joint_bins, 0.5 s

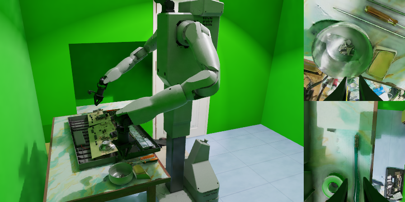R joints -18 -60 47 80 -75 -38 -10, 552 -473 88, 39 3 -92, 7 -100 -1, 21. L joints 31 60 -56 -80 -8 33 62, 529 449 127, 1 0 -100, -94 -33 0, 16. Torso joints -46. Base. Camera 743 1428 791, -33 -88 -34, -94 35 0

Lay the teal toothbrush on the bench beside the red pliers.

129 127 128 129 128 127 127 58 128 128 128 128 128 128 128 50 128 128 128 128
